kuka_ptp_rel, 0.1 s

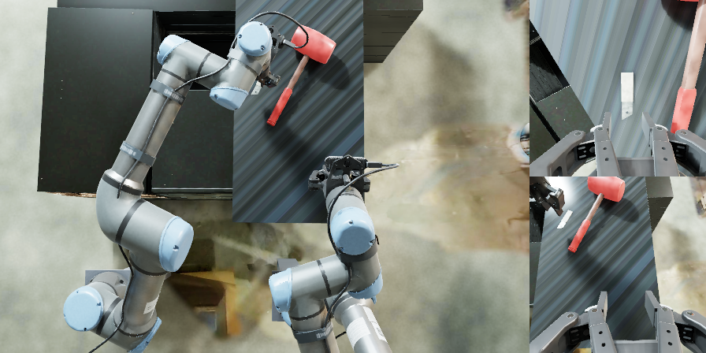R joints -72 -54 -112 -77 81 16, 375 -371 559, 46 -3 -89, -3 -100 2, 47. L joints -117 -138 -37 -96 90 -1, 653 -175 375, 0 0 -100, -45 -89 0, 40. Camera 277 -201 1653, 7 0 -100, 0 -100 0

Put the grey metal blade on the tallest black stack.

R: GRIP(47.4)
L: PTP_REL {A1 0.69, A2 3.68, A3 -4.62, A4 1.01, A5 0.00, A6 0.71}
L: GRIP(40.0)
